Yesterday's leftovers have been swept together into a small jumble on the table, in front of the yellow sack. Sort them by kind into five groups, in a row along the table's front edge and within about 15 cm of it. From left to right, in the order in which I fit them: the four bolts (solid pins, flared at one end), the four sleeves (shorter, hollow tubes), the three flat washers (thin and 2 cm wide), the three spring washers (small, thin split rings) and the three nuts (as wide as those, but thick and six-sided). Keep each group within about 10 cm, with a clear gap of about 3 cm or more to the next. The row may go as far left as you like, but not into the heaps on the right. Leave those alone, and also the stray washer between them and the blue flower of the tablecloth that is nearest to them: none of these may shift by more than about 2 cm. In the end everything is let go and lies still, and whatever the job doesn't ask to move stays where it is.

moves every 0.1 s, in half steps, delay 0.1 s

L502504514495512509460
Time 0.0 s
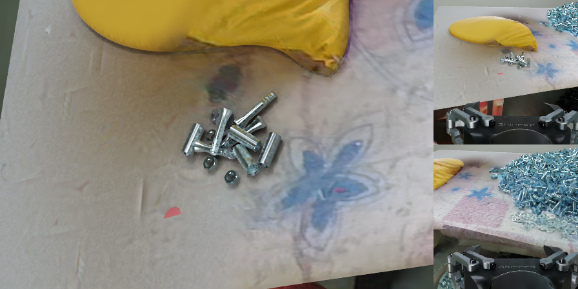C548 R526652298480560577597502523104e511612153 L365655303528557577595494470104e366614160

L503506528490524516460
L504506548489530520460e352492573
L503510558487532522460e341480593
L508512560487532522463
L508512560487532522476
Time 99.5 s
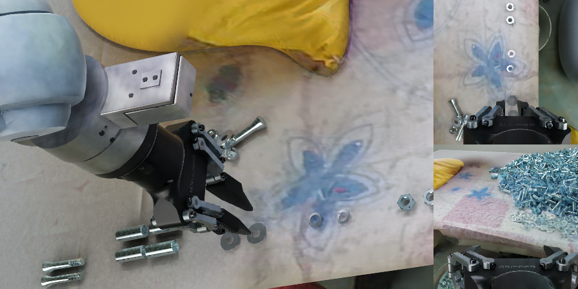C548 R526652298480560577597502523104e511612153 L398673338502600499488500401022e365522300

L492500538500538498500
L492502536500538498500
L486502537500538502500
L488502536500540502500
L488502536500538500500e487522506
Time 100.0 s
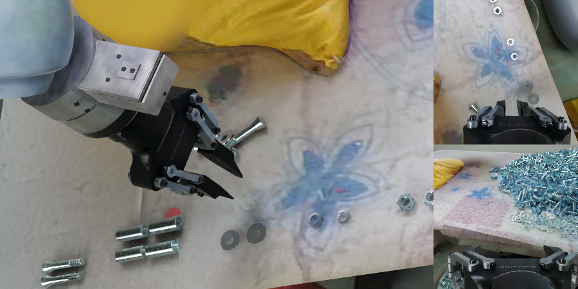C548 R526652298480560577597502523104e511612153 L395673347502600499453500411021e366524302

L487502534500534500500e479524506
L498502523500520498500
L501500518500518500500
L497500517500520500500
L497502517500518500500e490512504
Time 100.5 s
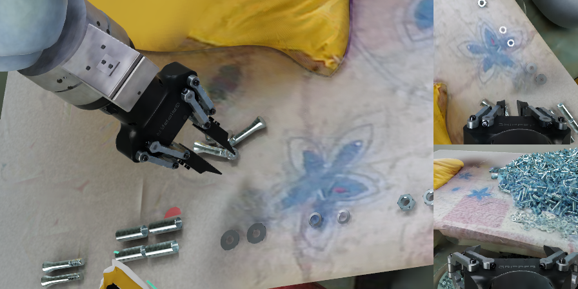C548 R526652298480560577597502523104e511612153 L392673353501600498433499426021e365528303

L494502513500514500500e488514502
L502502510500510498500
L500500510500512500500
L500502512500514500500
L500502512500514500500
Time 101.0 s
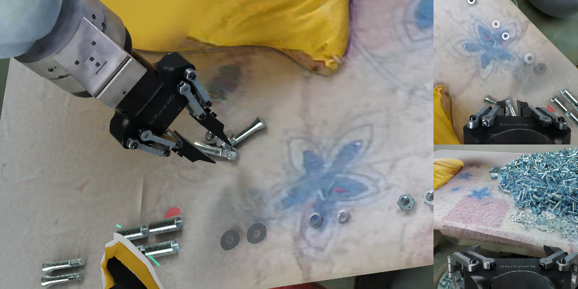C548 R526652298480560577597502523104e511612153 L391673356501600498424499435021e364529303

L499502508500508500500e490510500
Le488508500
L504502499
hold
hold
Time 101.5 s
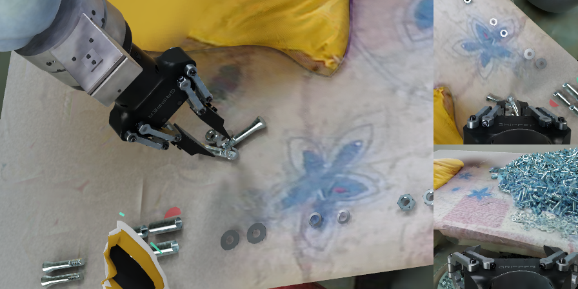C548 R526652298480560577597502523104e511612153 L391673358500600498421499439021e363531304

hold
L500504500500486500505
L500506500500470500505
L500504498500480500496
L500502500500496500493
L502500500500500498495
hold
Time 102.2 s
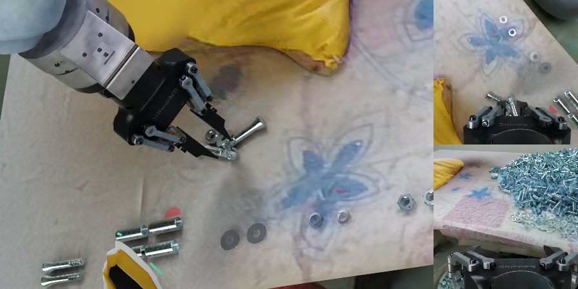C548 R526652298480560577597502523104e511612153 L391674358501600498429499429019e362532304

hold
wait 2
L500512500
L500522500
L498524498
L498520500
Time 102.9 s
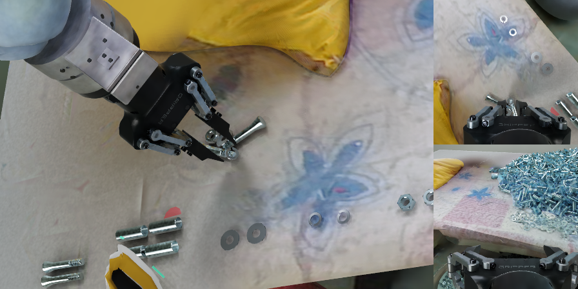C548 R526652298480560577597502523104e511612153 L391676357502600498429500429019e362533304

L500512500
L500508500e492510501
L500504500500500502491e492508499
L500502500500500500491
L500502498500500500494
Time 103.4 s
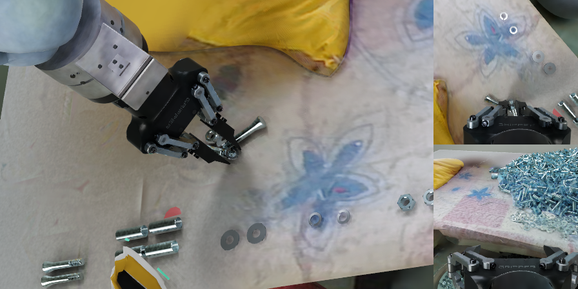C548 R526652298480560577597502523104e511612153 L391679358501600498429499429014e361536305

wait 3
L500494498
L500488498
L500470500
L500454502
L501466504
